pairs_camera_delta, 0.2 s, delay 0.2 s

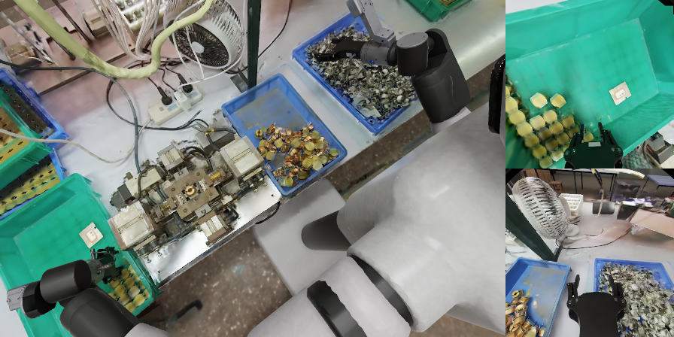R 225 -364 755, -53 -40 75, 74 -64 19, 70. L -382 258 697, -13 17 98, -30 -95 12, 36. Camera 736, 0 -31 -95

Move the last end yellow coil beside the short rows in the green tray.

L: position x=+14 y=+7 z=+11 rotation rx=+0.1 ry=+0.4 rz=-0.1 grip=+1
